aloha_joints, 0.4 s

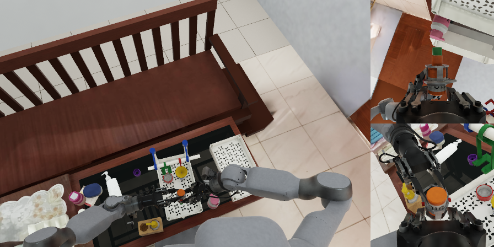R joints 3 46 -73 105 69 -28 -17, 303 69 206, -12 70 -71, 91 -20 -36, 44. L joints 29 -28 59 -88 108 32 -48, 316 82 236, 20 -98 -8, 91 21 -35, 35. Camera 65 52 1461, 44 -1 -90, -3 -100 -1
[0.500, -0.481, 1.023, -1.541, 1.881, 0.557, -0.845, 0.40, 0.047, 0.804, -1.276, 1.840, 1.198, -0.481, -0.294, 0.50]

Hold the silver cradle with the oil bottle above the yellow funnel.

[0.515, -0.484, 1.004, -1.541, 1.880, 0.546, -0.847, 0.55, 0.047, 0.804, -1.276, 1.840, 1.198, -0.482, -0.294, 0.00]
